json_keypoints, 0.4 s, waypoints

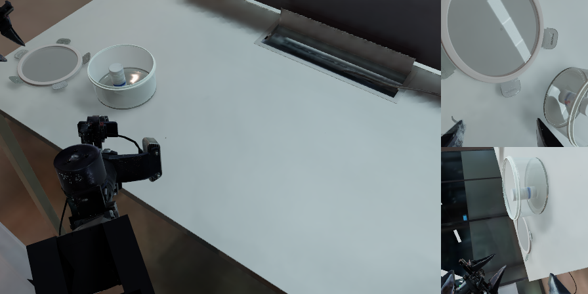R 280 91 150, 69 68 -26, -25 -10 -96, 67. L 335 462 124, 51 -11 -85, 75 -43 50, 52. Camera 4 -390 748, 50 39 -77, 62 -78 0
{"right": {"points": [197.7, 9.9, 180.8, 291.4, 95.9, 192.0, 269.2, 86.8, 108.2]}, "left": {"points": [274.2, 475.0, 226.5, 362.3, 446.3, 142.1, 308.1, 477.6, 105.8]}}

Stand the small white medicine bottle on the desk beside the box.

{"right": {"points": [197.8, 9.9, 181.0, 291.4, 95.9, 192.0, 269.4, 86.9, 108.6]}, "left": {"points": [348.5, 400.6, 231.5, 411.6, 358.9, 131.5, 375.5, 418.6, 110.4]}}
